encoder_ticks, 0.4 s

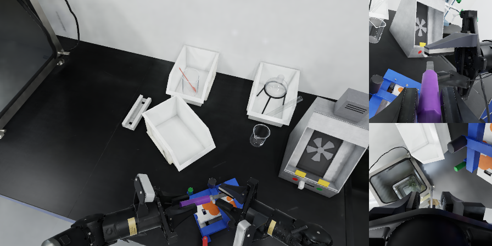R joints 9 104 -60 -87 -56 -5, 369 -49 170, 31 89 -32, -53 -11 -84, 30. L joints -27 88 -37 43 -41 -61, 319 27 190, 59 -79 -19, -64 -60 49, 17. Camera 171 -8 790, 51 16 -84, 30 -95 1
2155,3231,1366,1063,1408,1992,30,1741,3050,1628,2536,1578,1350,17

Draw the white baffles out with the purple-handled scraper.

2094,3138,1469,1113,1433,1935,48,1741,3050,1628,2536,1578,1350,0
